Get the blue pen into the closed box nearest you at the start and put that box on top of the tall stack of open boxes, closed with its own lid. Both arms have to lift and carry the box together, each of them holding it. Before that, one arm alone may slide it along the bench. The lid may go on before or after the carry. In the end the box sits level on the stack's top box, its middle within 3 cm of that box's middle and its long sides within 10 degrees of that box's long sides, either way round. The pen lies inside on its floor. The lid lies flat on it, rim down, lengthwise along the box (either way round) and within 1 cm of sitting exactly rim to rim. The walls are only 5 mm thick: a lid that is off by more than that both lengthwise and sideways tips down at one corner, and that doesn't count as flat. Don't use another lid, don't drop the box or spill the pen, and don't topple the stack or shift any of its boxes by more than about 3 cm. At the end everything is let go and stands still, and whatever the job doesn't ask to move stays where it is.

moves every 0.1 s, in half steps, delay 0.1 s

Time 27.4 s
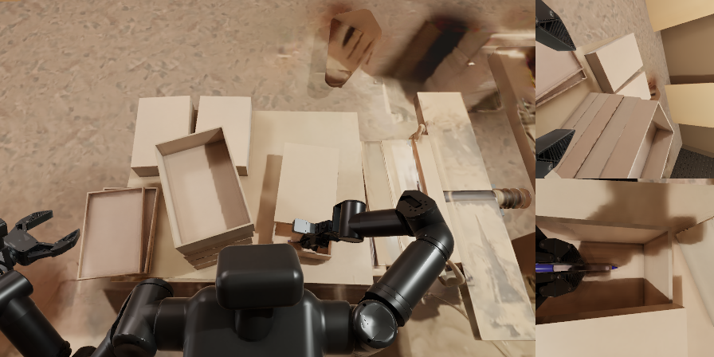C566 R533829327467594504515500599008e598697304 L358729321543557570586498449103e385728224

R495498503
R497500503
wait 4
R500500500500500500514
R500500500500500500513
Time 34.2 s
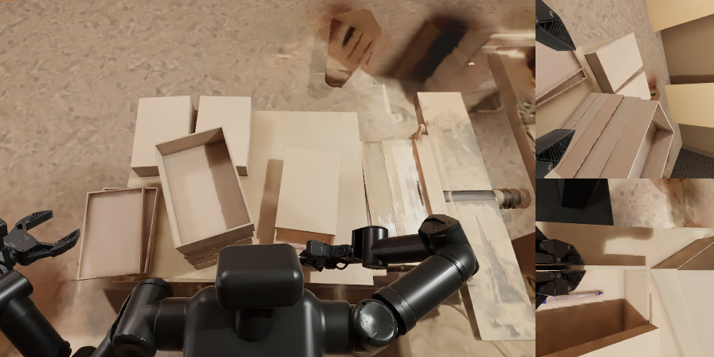C566 R530823308444582509514499599006e610697290 L358729321543557570586498449103e385728224

R503500468500498500495
R501500478
R502500476
R503500472
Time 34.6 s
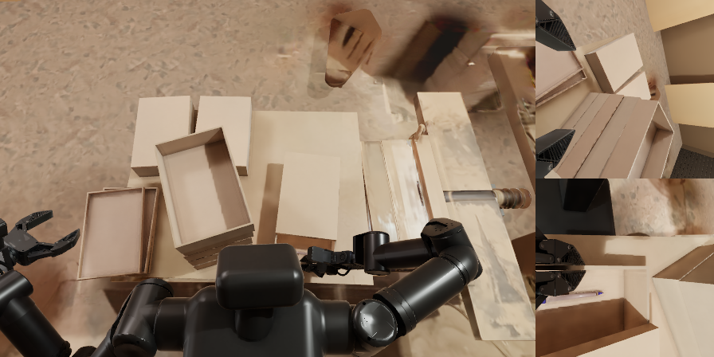C566 R530823304444582508513499599006e612697289 L358729321543557570586498449103e385728224

R504500466498498500495
R503500468
R503500468
R503500468
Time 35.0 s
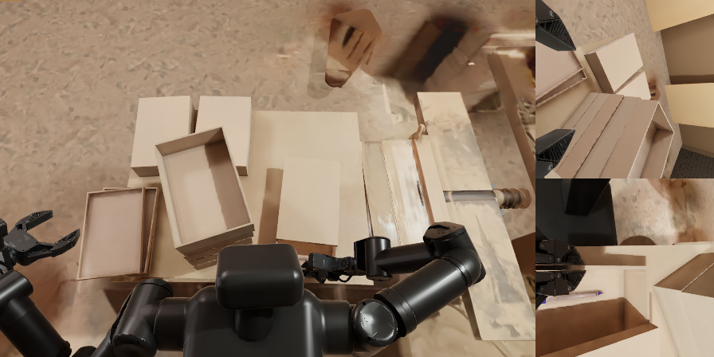C566 R531823298444582508512499599006e613697287 L358729321543557570586498449103e385728224

R503500470500498500495
R503500470
R503500468
R504500466
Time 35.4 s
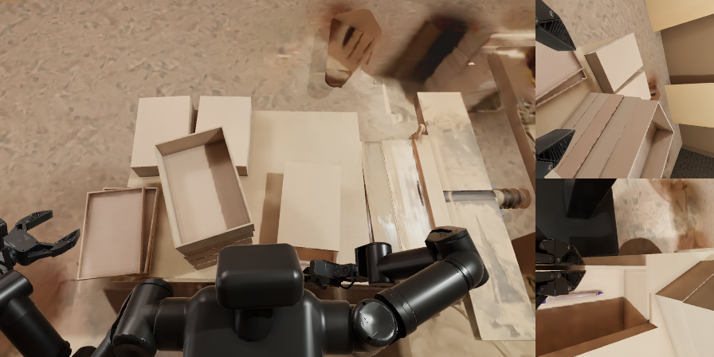C566 R532823293444582507512499599006e614697285 L358729321543557570586498449103e385728224

R504500466498498501495
R502500466
R502500467
R502500467
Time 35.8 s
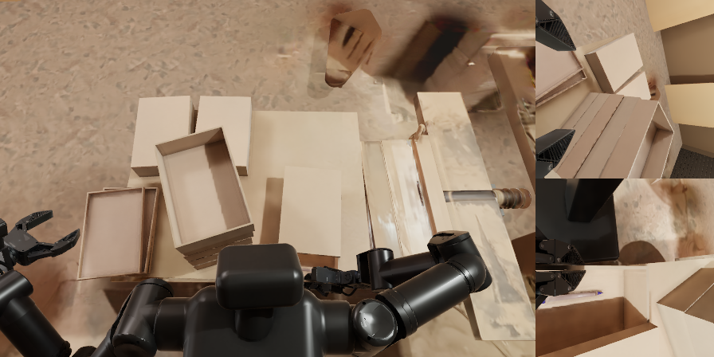C566 R533823287443582507511499599006e615697283 L358729321543557570586498449103e385728224

R501500478
R501500480500498500495
R501500478
R502500476
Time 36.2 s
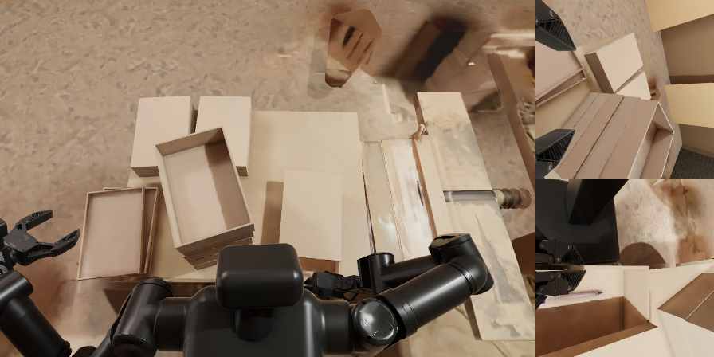C566 R533823283443582506510499599006e616697282 L358729321543557570586498449103e385728224

R503500480
R502500482
R500500484
R500500484
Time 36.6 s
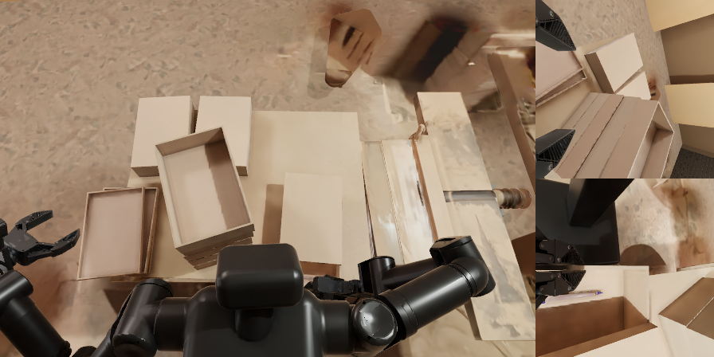C566 R534823281443582506510499599006e616697281 L358729321543557570586498449103e385728224

R502500484
R502500484
R501500486
R501500488
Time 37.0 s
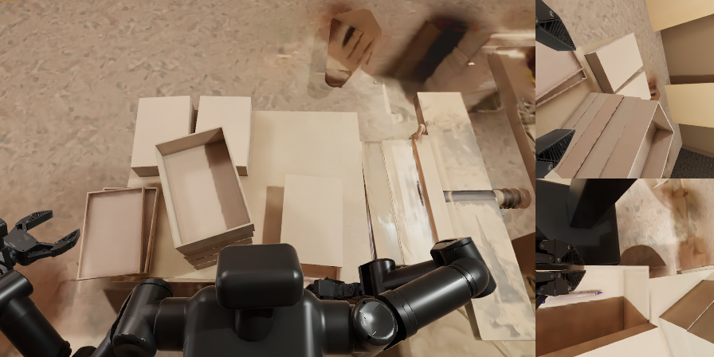C566 R534823278443582506510499599006e616697280 L358729321543557570586498449103e385728224

R501500488500498500495
R499500485
R499500485
R499500485
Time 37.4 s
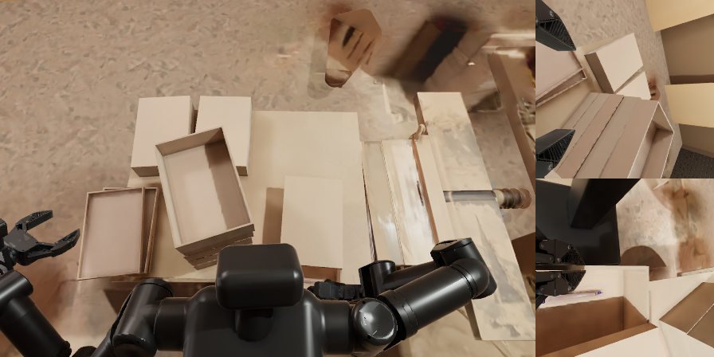C566 R534823277443582506509499600006e616697280 L358729321543557570586498449103e385728224

R501500486
R502500484
R501500486
R500500490
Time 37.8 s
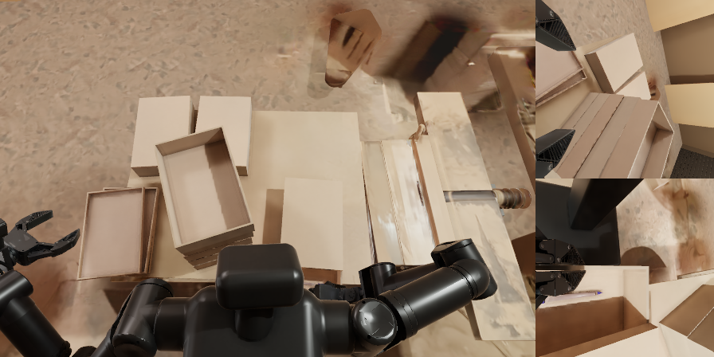C566 R534823275443582506509499600006e617697279 L358729321543557570586498449103e385728224

R499500494
R499500496
R499500496
R499500496
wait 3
R500500498498498500520
R500500498498498500520
R500500500500500500516
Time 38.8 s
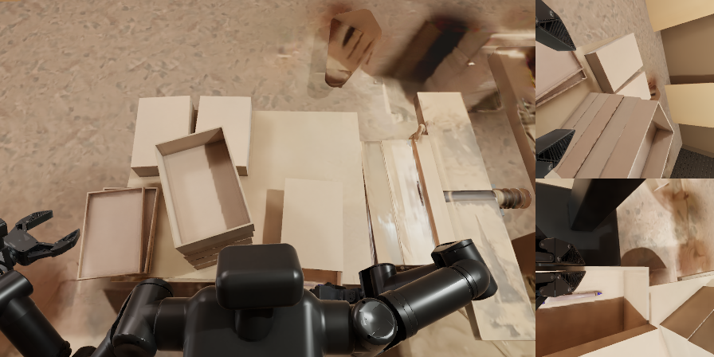C566 R534823274443582505509500600013e617698279 L358729321543557570586498449103e385728224

R501500506502500500506
R501500504
hold
hold
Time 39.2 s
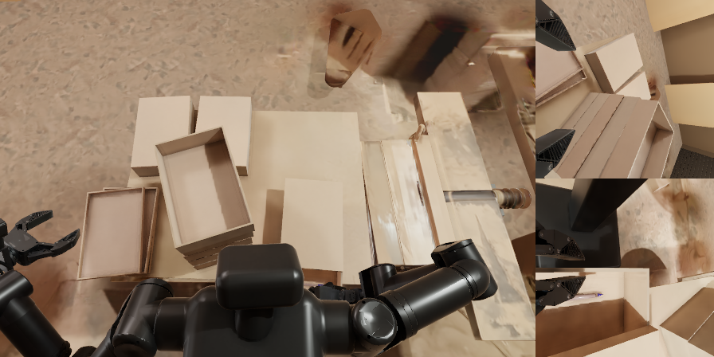C566 R534823274443582505509500600024e617696278 L358729321543557570586498449103e385728224

hold
R487456503
R472410504
R462386512501502502540
R465388516502502500540
R475430519504504501538
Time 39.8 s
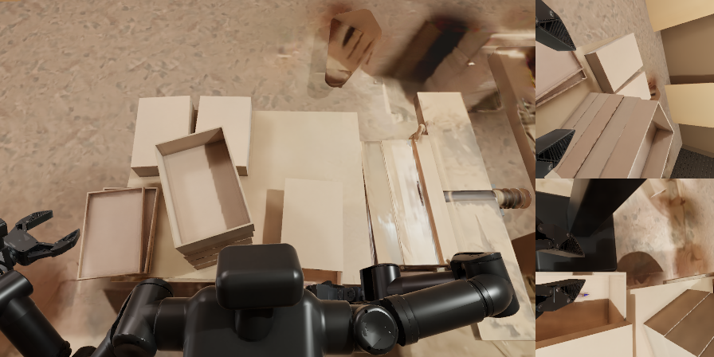C566 R530807272444583503507502600042e622688269 L358729321543557570586498449103e385728224

R482470523505504503520
R500498508502500500510
hold
hold
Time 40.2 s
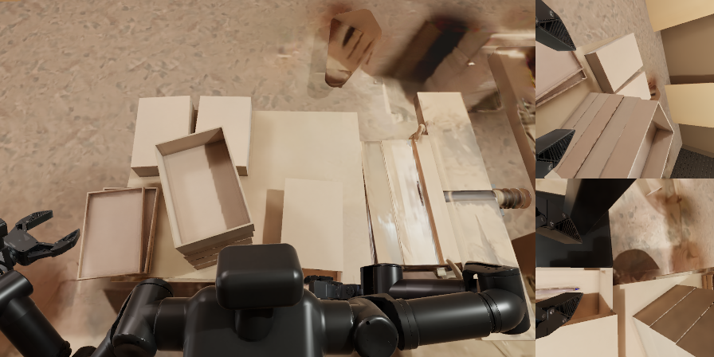C566 R528801275443582505509500600072e624685263 L358729321543557570586498449103e385728224

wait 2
R513502534505498497500e499492514
R542498625517492490500e491470545
R570474736531488481500e482442576
R571424807544488480500e472418584
